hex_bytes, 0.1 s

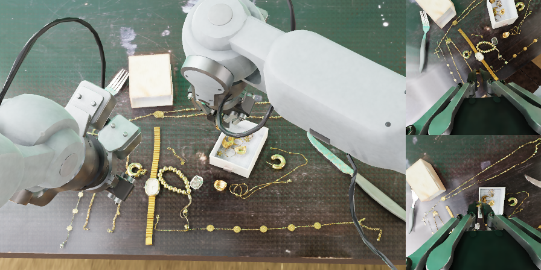R 27 834 547, 2 98 22, 91 7 -40, 13. L -112 830 430, 19 94 28, 83 0 -55, 9. Camera 885, 0 85 53, 100 0 0

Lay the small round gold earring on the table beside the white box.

7597707F6800800800ED5800800800800800800FA2
